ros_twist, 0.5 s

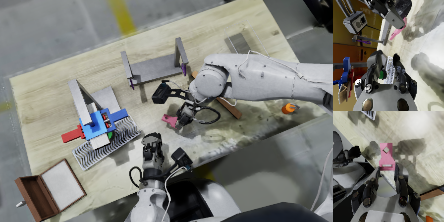R 369 -133 83, -16 43 -89, 59 -68 -43, 40. L 349 -32 106, 85 -41 -35, -47 -25 -85, 27. Camera 219 -15 908, 24 -11 -96, -40 -91 0

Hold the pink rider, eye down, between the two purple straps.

right_twist: {linear: {x: -0.011, y: -0.036, z: -0.001}, angular: {x: -0.16, y: 0.10, z: 0.17}}
right_gripper: {position: 0.000}
left_twist: {linear: {x: 0.013, y: -0.085, z: -0.024}, angular: {x: 0.48, y: -0.12, z: -0.21}}
left_gripper: {position: 0.028}
